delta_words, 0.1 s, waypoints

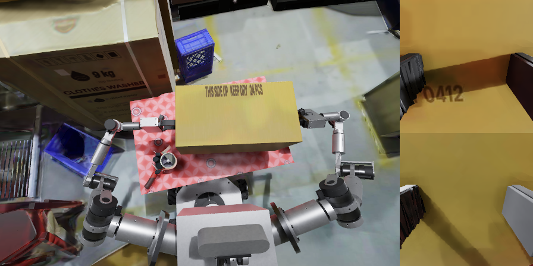R 430 883 330, -100 3 -8, -3 72 69, 71. L -118 884 306, 100 2 4, 3 -100 -9, 72. Camera 1116, 0 96 28, 100 0 0

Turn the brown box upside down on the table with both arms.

R left 2 tipnear 13 cw 3 tipleft 2 open 1 L right 2 near 4 tipnear 13 ccw 4 tipright 1
